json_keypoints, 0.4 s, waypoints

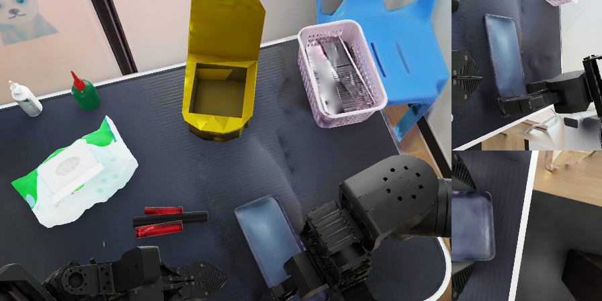R 168 -138 10, -16 6 -99, -23 97 10, 94. L 214 2 71, -1 -79 -61, -100 1 0, 0. Camera 142 -1 827, 36 -7 -93, -19 -98 0
{"right": {"points": [187.0, -145.3, 128.3, 181.4, -192.7, 4.4, 155.1, -82.7, 15.6]}, "left": {"points": [214.4, 96.5, 145.0, 203.7, 1.9, 71.2, 223.7, 1.8, 71.2]}}

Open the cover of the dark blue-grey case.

{"right": {"points": [196.2, -182.7, 134.4, 180.0, -184.8, 5.9, 159.1, -97.4, 44.2]}, "left": {"points": [220.3, 72.2, 118.9, 209.5, -22.6, 45.5, 229.5, -22.7, 45.4]}}
